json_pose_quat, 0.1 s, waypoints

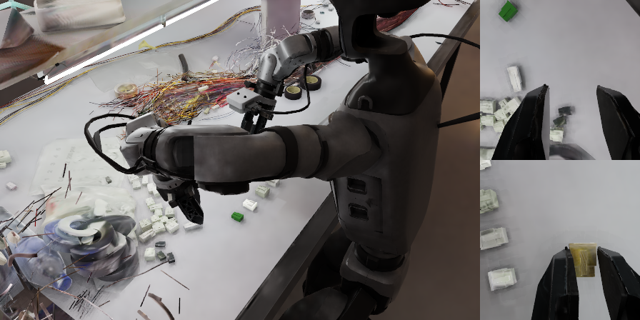R 281 -64 56, 7 49 -87, 98 -21 -3, 18. L 201 213 111, -25 -24 -94, -71 70 0, 33. Camera -156 624 656, 43 -65 -63, -83 -55 0
{"right": {"position": [0.281, -0.064, 0.056], "rotation": [0.173, -0.753, -0.606, -0.188], "gripper": 0.018}, "left": {"position": [0.201, 0.213, 0.111], "rotation": [0.163, 0.380, -0.908, 0.066], "gripper": 0.033}}

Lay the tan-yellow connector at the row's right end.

{"right": {"position": [0.247, -0.086, 0.056], "rotation": [0.231, -0.471, -0.842, -0.122], "gripper": 0.005}, "left": {"position": [0.202, 0.213, 0.111], "rotation": [0.163, 0.374, -0.911, 0.065]}}
